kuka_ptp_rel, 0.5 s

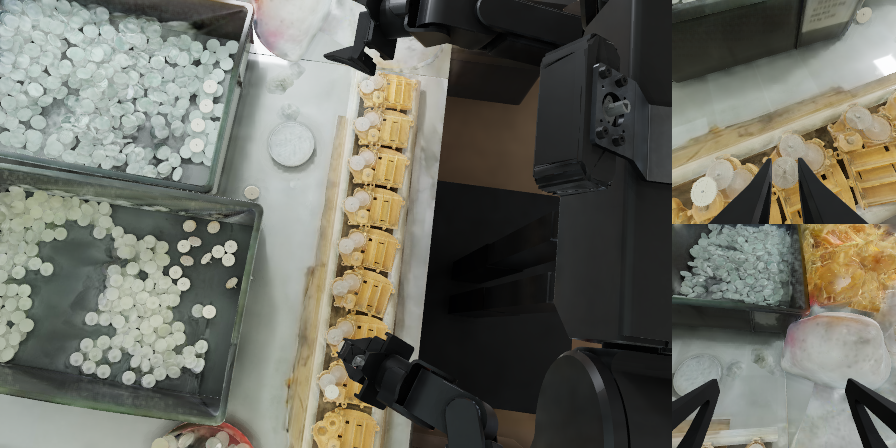R joints 28 13 -11 -128 -8 0 45, 399 -302 187, 83 -11 -55, -4 -99 14, 99. L joints 0 -51 -79 121 37 55 -10, 318 179 74, 69 -25 -68, -35 -94 -1, 19. Torso joints 0. Base. Camera 341 145 931, 3 -18 -98, -99 -14 0

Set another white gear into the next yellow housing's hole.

L: PTP_REL {A1 0.51, A2 1.05, A3 0.59, A4 -2.17, A5 1.24, A6 -1.29, A7 1.04}
L: GRIP(14.9)
